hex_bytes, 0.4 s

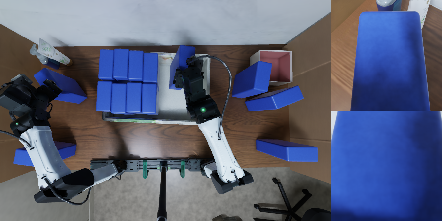R 88 579 209, -7 64 77, 99 16 -4, 67. L -550 599 131, -47 66 59, 79 2 61, 93. Camera 867, 0 100 6, 100 0 0

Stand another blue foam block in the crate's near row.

76779D8E081F7DC7E566B8037FB7FF800800800000
